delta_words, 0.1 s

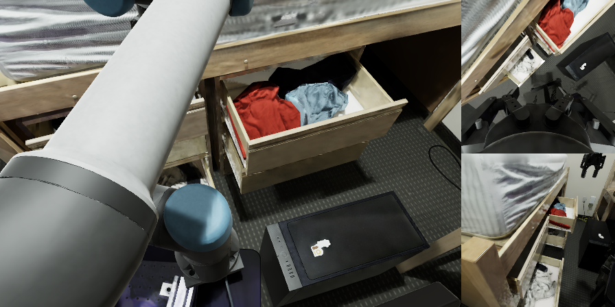R -137 430 522, -3 100 2, 89 4 -45, 85. Camera 1514, -1 83 56, 100 1 0

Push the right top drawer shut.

R right 53 down 44 away 2 tipaway 2 cw 8 tipleft 2 close 7
